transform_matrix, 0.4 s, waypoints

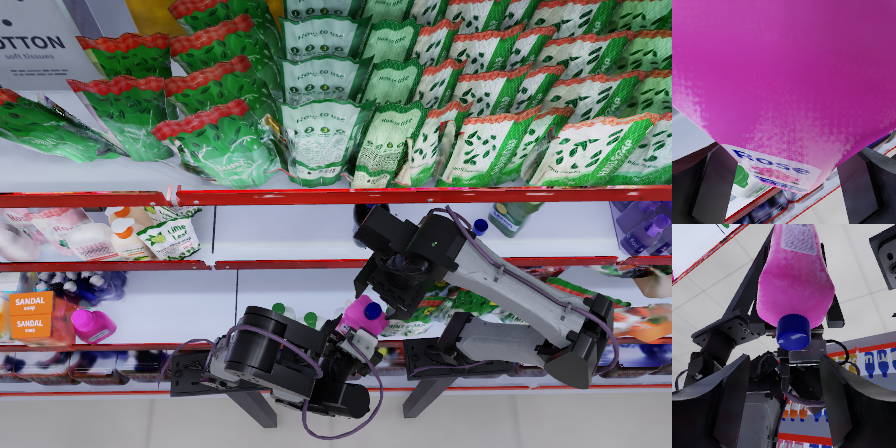R 69 -61 186, 9 19 -98, -61 -77 -20, 58. L 72 -32 1, 83 -52 -21, -56 -80 -20, 74. Camera -232 28 1178, 42 -3 -91, -7 -100 0
right matrix: 0.789 -0.608 0.088 0.069 -0.612 -0.768 0.190 -0.061 -0.048 -0.203 -0.978 0.186; gripper: 0.058
left matrix: 0.066 -0.559 0.827 0.072 -0.284 -0.805 -0.521 -0.032 0.957 -0.200 -0.212 0.001; gripper: 0.074

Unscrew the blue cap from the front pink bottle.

right matrix: 0.790 -0.609 0.069 0.065 -0.610 -0.771 0.181 -0.064 -0.057 -0.185 -0.981 0.185
left matrix: 0.049 -0.525 0.849 0.076 -0.261 -0.828 -0.497 -0.030 0.964 -0.198 -0.177 0.008; gripper: 0.034
